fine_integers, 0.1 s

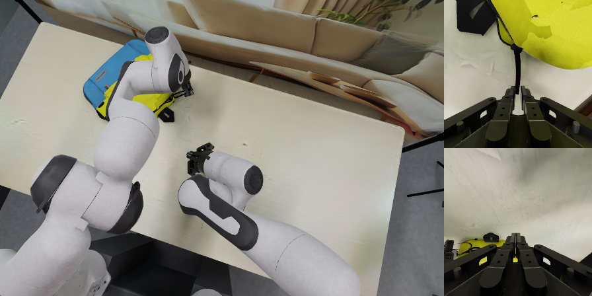R 479 -21 105, 18 64 -75, -96 29 2, 1. L 738 76 46, 2 -16 -99, 86 51 -7, 9. Camera 324 -178 1003, 23 7 -97, 28 -96 0
47949,-2149,10545,-14859,20160,5904,133,73761,7597,4606,14916,26443,-2022,905

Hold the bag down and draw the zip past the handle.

47395,-2141,10971,-15092,19862,5852,7,73405,7280,3937,17057,26413,-360,0
